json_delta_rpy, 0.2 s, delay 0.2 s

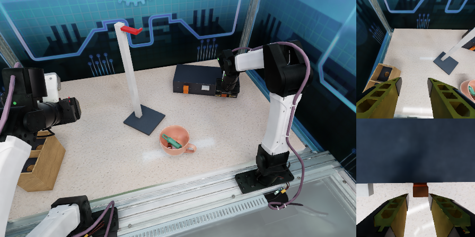R 414 -330 49, 33 -14 -93, -38 -92 0, 39. L 248 285 277, 77 1 -64, 0 -100 0, 49. Camera -225 73 694, 64 -17 -75, -26 -96 0

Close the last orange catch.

{"right": {"position": {"x": -7.6, "y": 13.5, "z": 22.8}, "rotation": {"roll": -0.5, "pitch": -1.8, "yaw": 1.6}, "grip": 0.53}, "left": {"grip": 0.53}}
